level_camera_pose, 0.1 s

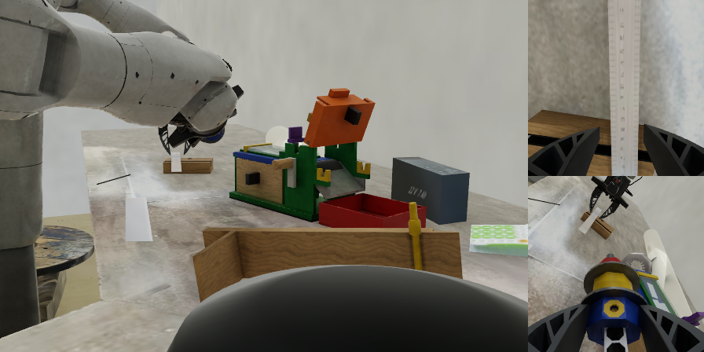R -94 116 1019, -2 31 95, 78 -59 21, 36. L -235 227 1512, 0 100 1, -99 0 -15, 45. Camera 294, 0 19 98, 100 0 0
R476529505498531595578441521036 L441557628500600501401500485045

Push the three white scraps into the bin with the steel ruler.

R476529505498531595578441521023 L441557628500600500401500485046
